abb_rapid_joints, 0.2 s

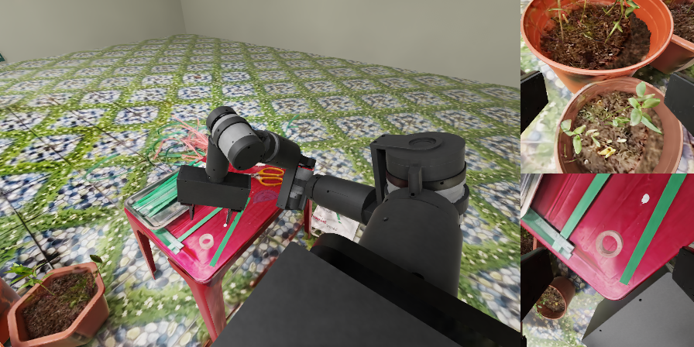R joints 156 -74 40 109 60 -120 -57, 457 -282 122, 24 6 -97, -75 -62 -22, 86. L joints -78 -90 105 -102 21 45 -22, 566 417 -119, 74 4 -67, 2 -100 -4, 86. Torso joints 240. Base. Head -52 40. Camera 118 -58 601, 46 -60 -65, -79 -61 0
T_ROB_R: MoveAbsJ [156.3,-73.9,40.0,108.9,60.4,-120.0,-57.4], vmax, fine, tool0;
T_ROB_R: g_MoveTo 86.0;
T_ROB_L: MoveAbsJ [-77.8,-89.9,104.6,-102.3,21.2,45.2,-22.0], vmax, fine, tool0;
T_ROB_L: g_MoveTo 86.0;
Set_torso [240.0];
Set_base [0.0,0.0,0.0];
Set_head [-52.0,40.4];

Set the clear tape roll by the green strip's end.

T_ROB_R: MoveAbsJ [156.2,-74.1,39.9,108.1,60.1,-120.0,-56.6], vmax, fine, tool0;
Set_base [-0.2,0.1,0.0];
